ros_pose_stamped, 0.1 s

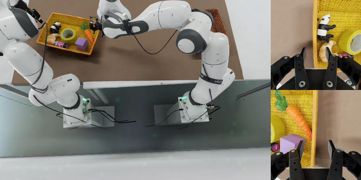R 421 234 114, 8 38 -92, -20 -90 -39, 53. L 529 649 117, -7 -30 -95, -24 -92 31, 52. Camera -257 15 1025, 29 -2 -96, -3 -100 1
right_pose: {position: {x: 0.4211, y: 0.2336, z: 0.1139}, orientation: {x: -0.974, y: 0.105, z: -0.022, w: 0.197}}
right_gripper: {position: 0.0527}
left_pose: {position: {x: 0.5288, y: 0.6487, z: 0.1165}, orientation: {x: 0.980, y: -0.123, z: -0.017, w: 0.155}}
left_gripper: {position: 0.0520}

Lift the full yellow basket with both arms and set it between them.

right_pose: {position: {x: 0.4250, y: 0.2426, z: 0.0994}, orientation: {x: -0.974, y: 0.106, z: -0.024, w: 0.199}}
right_gripper: {position: 0.0522}
left_pose: {position: {x: 0.5300, y: 0.6442, z: 0.0996}, orientation: {x: 0.980, y: -0.123, z: -0.017, w: 0.154}}
left_gripper: {position: 0.0514}
